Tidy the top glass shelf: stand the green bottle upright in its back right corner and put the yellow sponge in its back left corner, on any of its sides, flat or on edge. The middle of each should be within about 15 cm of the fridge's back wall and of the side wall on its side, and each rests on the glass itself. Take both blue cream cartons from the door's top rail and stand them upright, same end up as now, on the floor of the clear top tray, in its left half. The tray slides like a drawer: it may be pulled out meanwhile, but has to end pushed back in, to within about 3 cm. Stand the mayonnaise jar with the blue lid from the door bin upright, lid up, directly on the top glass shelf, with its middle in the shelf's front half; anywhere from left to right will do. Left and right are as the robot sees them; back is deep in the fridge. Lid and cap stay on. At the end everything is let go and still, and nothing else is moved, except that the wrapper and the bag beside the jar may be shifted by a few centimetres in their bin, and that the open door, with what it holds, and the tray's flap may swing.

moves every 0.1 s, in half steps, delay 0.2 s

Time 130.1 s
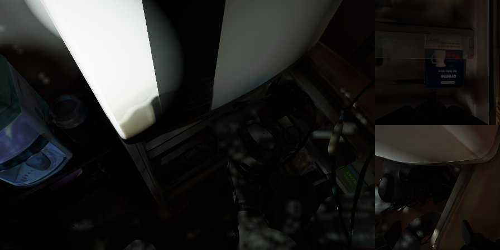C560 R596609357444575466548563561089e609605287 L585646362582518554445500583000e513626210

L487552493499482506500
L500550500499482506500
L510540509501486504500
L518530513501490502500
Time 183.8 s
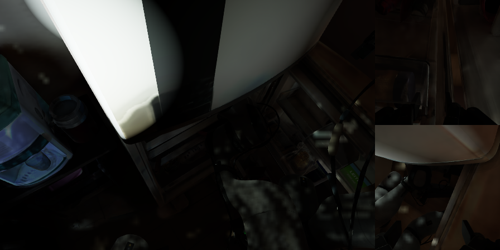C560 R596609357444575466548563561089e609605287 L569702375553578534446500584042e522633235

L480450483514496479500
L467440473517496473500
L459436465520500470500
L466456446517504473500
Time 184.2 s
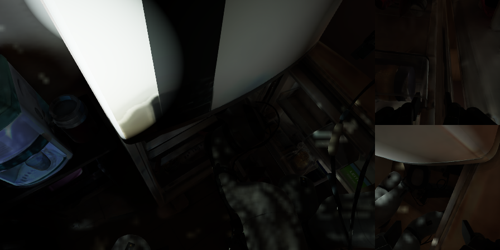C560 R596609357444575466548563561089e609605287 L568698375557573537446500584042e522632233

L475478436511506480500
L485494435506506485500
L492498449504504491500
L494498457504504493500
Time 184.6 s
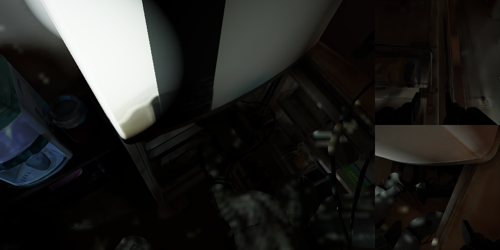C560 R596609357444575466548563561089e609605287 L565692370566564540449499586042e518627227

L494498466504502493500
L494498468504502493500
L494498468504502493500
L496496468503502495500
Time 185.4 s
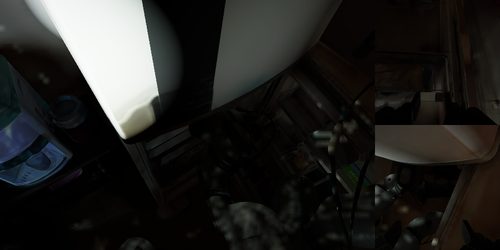C560 R596609357444575466548563561089e609605287 L565694362569563537453500588042e515624222

L494494484501500494492
L495492486501500494494
L495492486
L495492488
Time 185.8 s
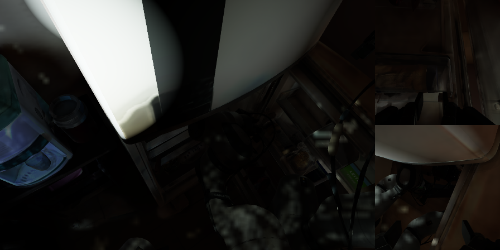C560 R596609357444575466548563561089e609605287 L565694360569562537453500588034e514624220

L495494488
L496496491
L497498495
hold
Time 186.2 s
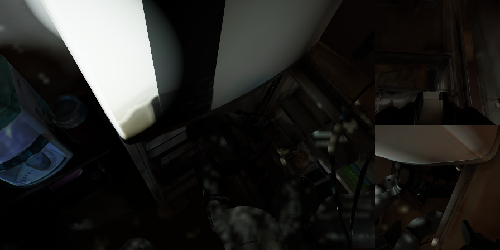C560 R596609357444575466548563561089e609605287 L564693359570561537453500588034e513623219

hold
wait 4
L511504507495504505500
L521508514487508509500
L528514519482510514500
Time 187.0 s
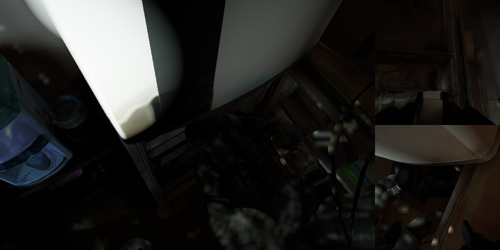C560 R596609357444575466548563561089e609605287 L564693358571560537453500588034e513623219

L532518529479508518500
L526516527482504514500
L525516525485502513500
L522518520487500511500
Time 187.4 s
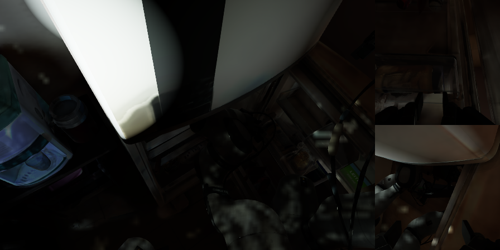C560 R596609357444575466548563561089e609605287 L567694359570565529459503591034e514623223

L521520515487500511500
L519522515489498512500
L517522516489498512500
L515520516489498510500
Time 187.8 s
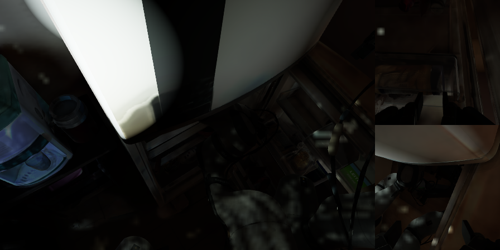C560 R596609357444575466548563561089e609605287 L570695361568569525461505592034e515624227

L513522515491496510500
L510522517491496510500
L509522515493496511500
L505520514494496509500
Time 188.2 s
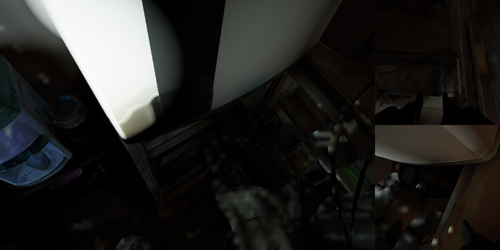C560 R596609357444575466548563561089e609605287 L572696361567570523462506592034e516625229

L503518513494494509500
L501518513494494509500
L501516513494494509500
L501518513496496509500
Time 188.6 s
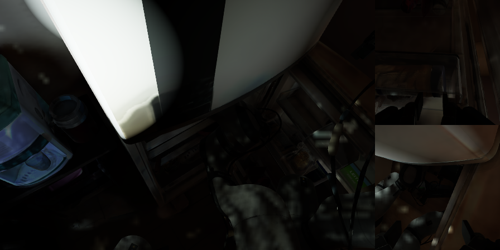C560 R596609357444575466548563561089e609605287 L573696362567571522462507592034e516625231

L499514512496496507500
L500512510499496506500
L499508506
hold
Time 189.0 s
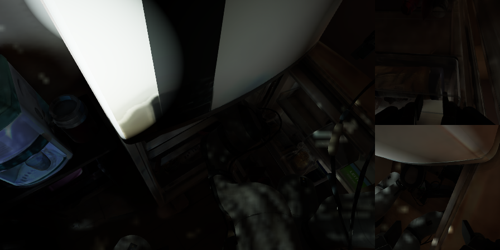C560 R596609357444575466548563561089e609605287 L573698363565573521461508592034e517626232

hold
hold
L499496498
L499496498
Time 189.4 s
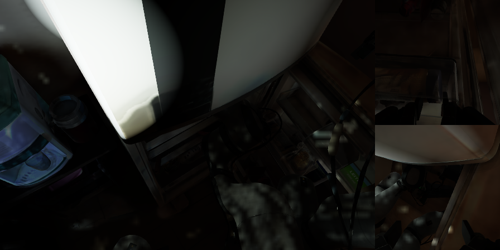C560 R596609357444575466548563561089e609605287 L573699364563574522459507591034e518627232

L499496498
L499496498
L499496498
L499496498
L499496498
L502498499
L504502499500498498500
L508506500
L510508500
L512512503
L516514504
L513514505
L513512505
L511510507
L508510508
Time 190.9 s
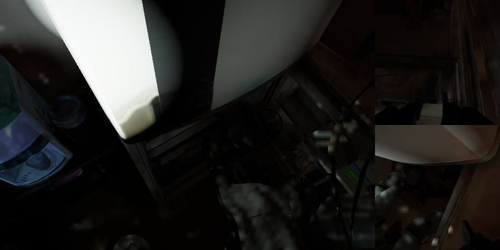C560 R596609357444575466548563561089e609605287 L574700363563574522460508591034e518627232

L508510508500496498466
L508510508500496498466
L506508508500498500469
L507506506500498500477
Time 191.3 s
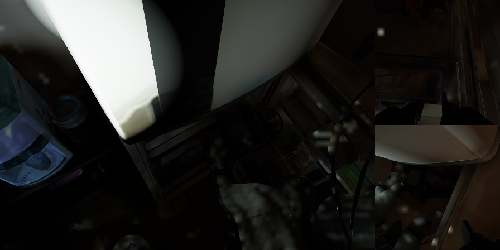C560 R596609357444575466548563561089e609605287 L574700363564574522459508591027e519628232

L505506505500498500477
L503506503500500500477
L500506502
L500506502
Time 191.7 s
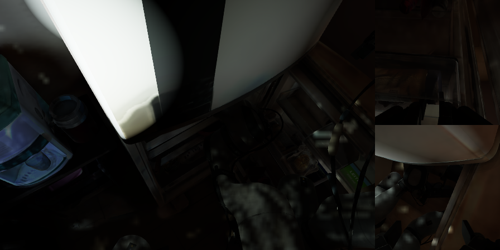C560 R596609357444575466548563561089e609605287 L575700364564573522459508591023e519628232

L498506500
L498506500
L493498496502500499490
L487488493505500495490
L484470490510502486490
L481454485514504477490
L482434479520506468490
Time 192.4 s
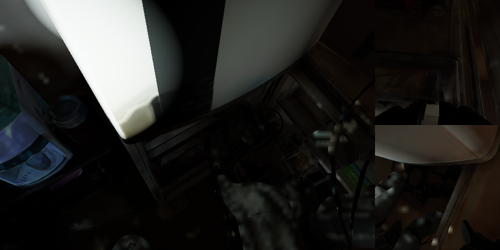C560 R596609357444575466548563561089e609605287 L575700364564573523458509591023e519628233

L485414476523508458490
L481400469524508452490
L474394465523510448490
L455404456518510453490
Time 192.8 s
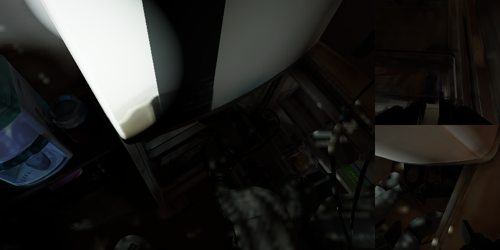C560 R596609357444575466548563561089e609605287 L573697364572563528460505592023e518626230

L441416448512512460490
L433432446506510467490
L432448448504508474490
L438466452503508480484
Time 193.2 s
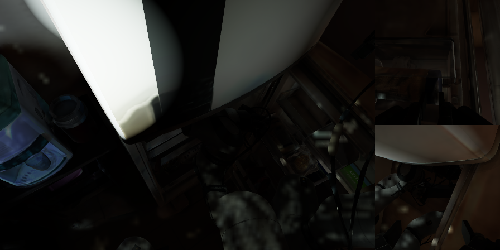C560 R596609357444575466548563561089e609605287 L568688362582548532463502593020e512621226

L459480457502508484493
L469488457501508488500
L500500500500500500500
L500500500
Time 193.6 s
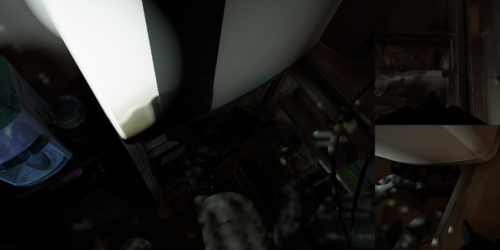C560 R596609357444575466548563561089e609605287 L560683359585542532463503593000e507616224

hold
L499496498
L497494497
L497494497e500500502
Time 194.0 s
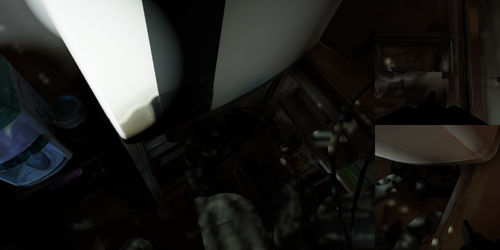C560 R596609357444575466548563561089e609605287 L560684359584543533463502593000e507616224

L500500508498496501540
L501504521497490505540e503502503
L505512536495482511539e514512501
L514520545492476517530
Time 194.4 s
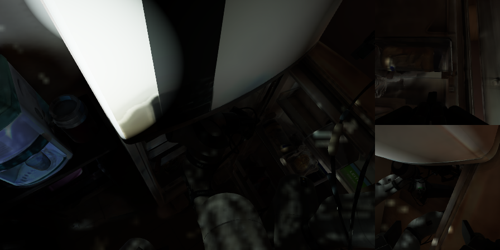C560 R596609357444575466548563561089e609605287 L560684359584543533462502592007e507616224

L519526550490474522521
L519530556487472526512
L520534554487474528500
L520538552487478530500
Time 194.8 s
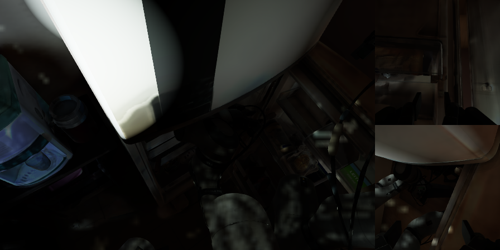C560 R596609357444575466548563561089e609605287 L562686365576550541452503588041e509618225

L520542544485484529500
L520542538485488529500
L512540534485492527500
L509538531486494525500
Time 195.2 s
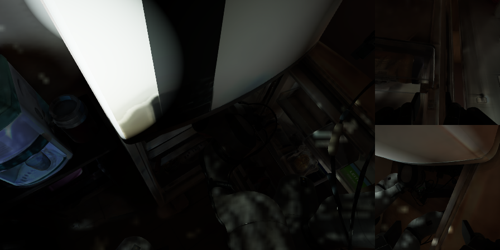C560 R596609357444575466548563561089e609605287 L565690370567561543444502583042e514622227

L503532528486494521500
L500528525487496518500
L498522516491498512500
L498516510494500509500
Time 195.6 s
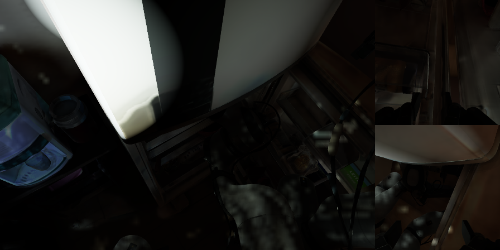C560 R596609357444575466548563561089e609605287 L567695374557571540442501581042e518627231

L499518504494500507500
L502522500494500507500
L502524499495500505500
L502526499495502505500
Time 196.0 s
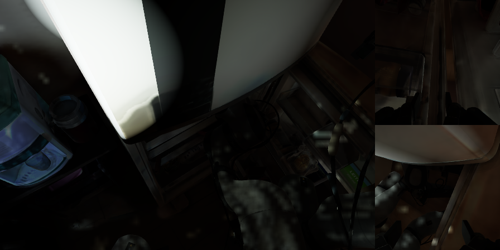C560 R596609357444575466548563561089e609605287 L567697376554575539441501581042e520629234

L504528501495502505500
L504526501497502505500
L503520503
L502514500
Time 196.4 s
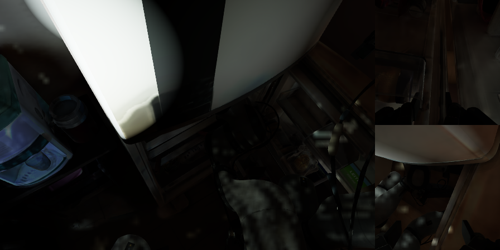C560 R596609357444575466548563561089e609605287 L567700376553576538442501581042e520630235

L505510497498504501500
L508508492498506501500
L512508486498508501500
L513508482498510501500
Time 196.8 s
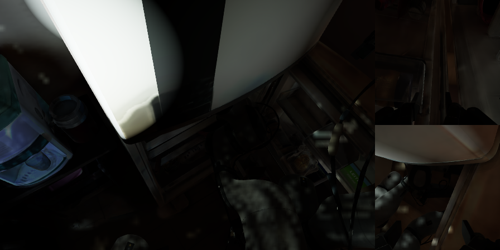C560 R596609357444575466548563561089e609605287 L568702376553577537442501581042e521631235

L510508486500510502500
L507506487500508502500
L508508492500508502500
L509510496500508502500
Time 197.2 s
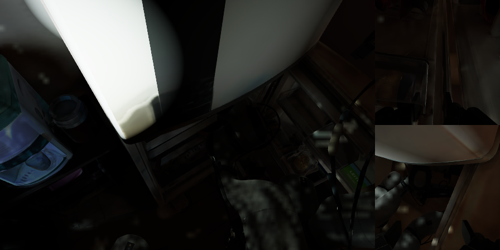C560 R596609357444575466548563561089e609605287 L569702375553577536443501582042e521631235

L513512499500510502500
L514514501500510502500
L514516501498510501500
L514518501498508501500
L512516501500508502500
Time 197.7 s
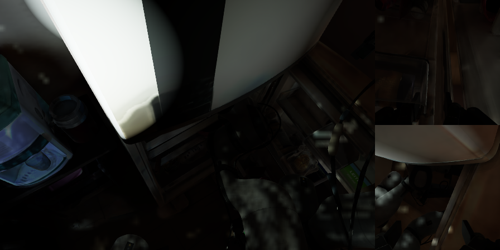C560 R596609357444575466548563561089e609605287 L570702376554577535444501583042e521631236

L509514498500508502500
L508510492500508502500
L509506488500510500500
L510504484500510500500
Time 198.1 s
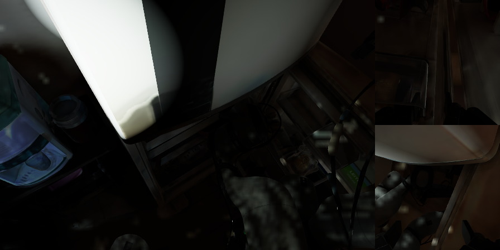C560 R596609357444575466548563561089e609605287 L571703376554577534445501584042e521631237

L511502480500510500500
L510502476500510500500
L511500472500512500500
L511500474500510500500
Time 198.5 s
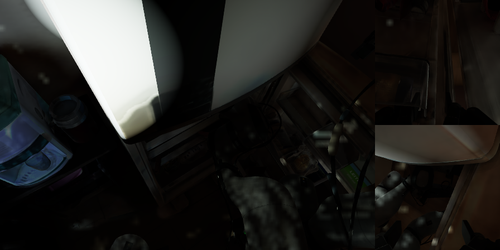C560 R596609357444575466548563561089e609605287 L571704376554577534446501584042e521632237

L508500475498510500500
L508500477498508500500
L505500479498508500500
L505498479498508500500
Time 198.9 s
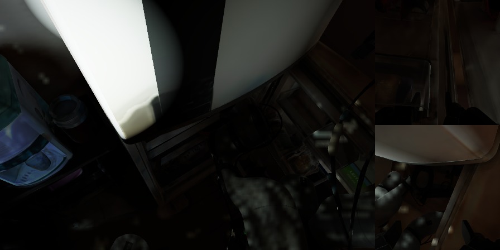C560 R596609357444575466548563561089e609605287 L572704375554577533448500585042e521632237

L505498479498508500500
L504498483500506500500
L499500485
L496502491
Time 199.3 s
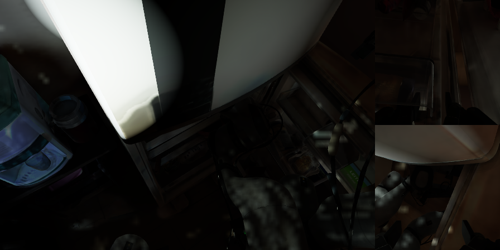C560 R596609357444575466548563561089e609605287 L573703374555577531450501586042e521631236

L495502495
L494500501
L494498507
L496498507
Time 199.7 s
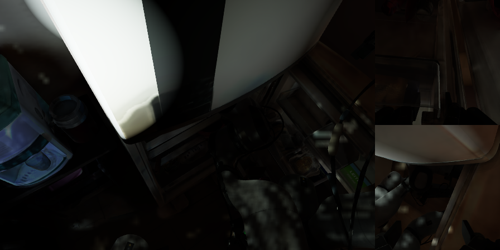C560 R596609357444575466548563561089e609605287 L573704372556578530451501587042e521631235

L498498508
L501500506
L501500506
L501500504
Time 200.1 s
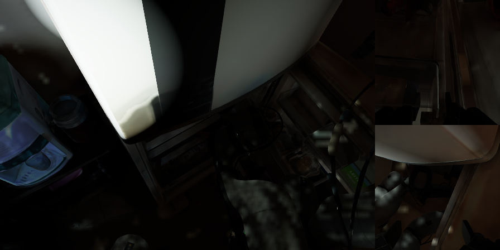C560 R596609357444575466548563561089e609605287 L572704372556577531451501587042e521631235

L499500504
L499500504
L499500504
L493492502500498498500
L487482501503496495500
L479468495506494491500
L472458487507494487500
L468446471512496478500
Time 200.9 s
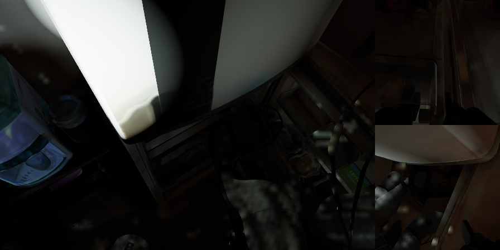C560 R596609357444575466548563561089e609605287 L572702373556576532450501586042e521631234

L466438461515500471500
L468450437516508469500
L469466416514514468500
L482490399509516471460
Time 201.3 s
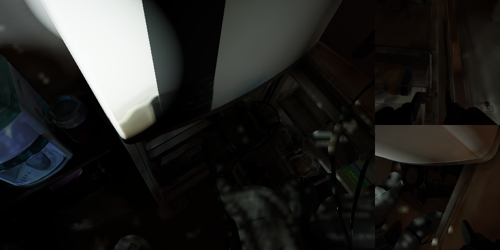C560 R596609357444575466548563561089e609605287 L567693372563568539448499586042e519628229

L494508389504518476460
L508520385501518480461
L516522386500518482471
L521526392500516484480
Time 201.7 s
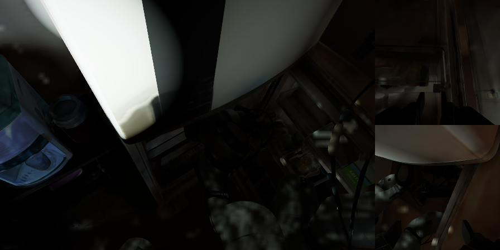C560 R596609357444575466548563561089e609605287 L564690361573556539454498589025e512622221

L522528394499516485490
L522534402499516487500
L520536410501514488500
L518540426501514488500
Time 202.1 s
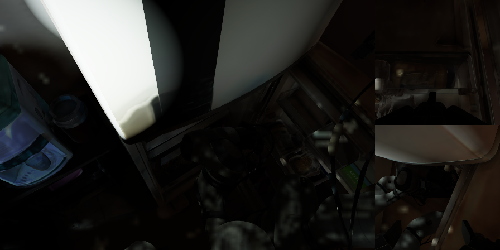C560 R596609357444575466548563561089e609605287 L567693349578551536459499591000e507619214

L518544436499512489500
L521546449498510491500
L527544457498510491500
L530536468498508493500
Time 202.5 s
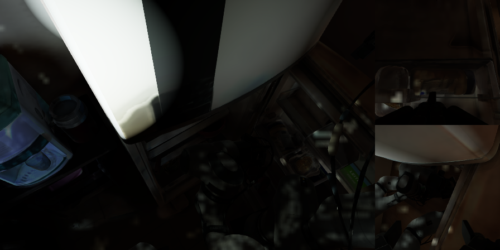C560 R596609357444575466548563561089e609605287 L570698338583545532464499593000e505619209

L530528477497508495500
L530520489495506497500
L532512497495504497500
L534506504497504497500
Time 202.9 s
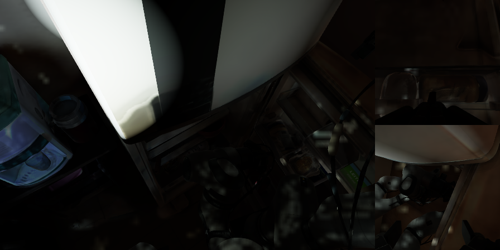C560 R596609357444575466548563561089e609605287 L573702334585544531467498594000e506620209

L535504507497504497500
L535506507
L535506507
L536506505
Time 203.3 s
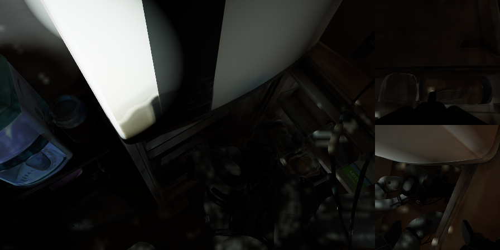C560 R596609357444575466548563561089e609605287 L576703335585543530468499595000e507620210

L536506503
L533506500
L535506500
L539504499
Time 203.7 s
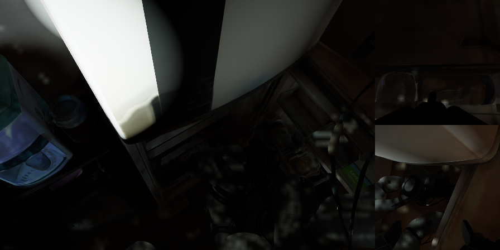C560 R596609357444575466548563561089e609605287 L578703336585543529468499595000e508621211

L541504500
L543504500
L543504500
L543504500
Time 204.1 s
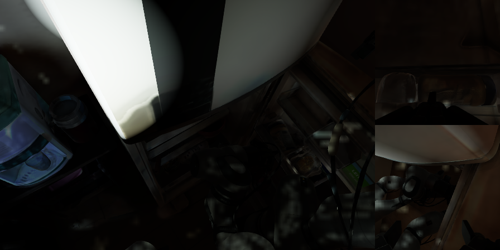C560 R596609357444575466548563561089e609605287 L579703336586543529469499595000e509621212

L543504500
L541504500
L541504502
L535504500494498499500
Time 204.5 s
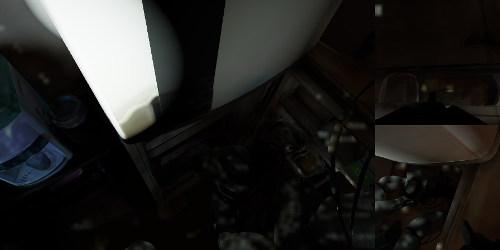C560 R596609357444575466548563561089e609605287 L582703336586543529469498595000e509621212

L531504501494498499500
L527504500494498499500
L525504500494498499500
L523504499494498501500
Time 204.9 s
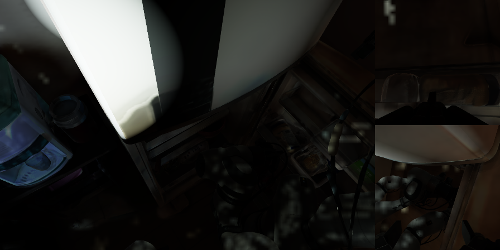C560 R596609357444575466548563561089e609605287 L584703336586542529469498595000e509621213

L522504501494498501500
L520502501
L518502500
L514500501
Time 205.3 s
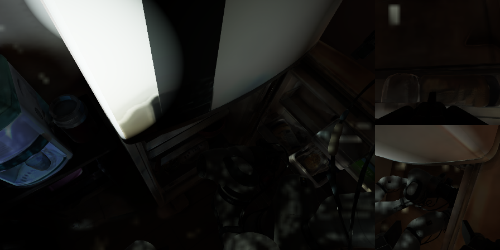C560 R596609357444575466548563561089e609605287 L584704336586543529468499595000e510622213

L508500500
hold
hold
L494500499
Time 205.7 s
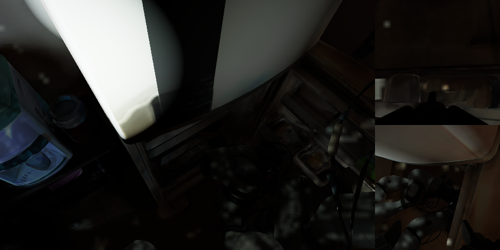C560 R596609357444575466548563561089e609605287 L587704336586543529468501595000e510622213

L492502498
L492502498
L492502498
L492502498
L492502498
L492502498
L481494495
L469488492
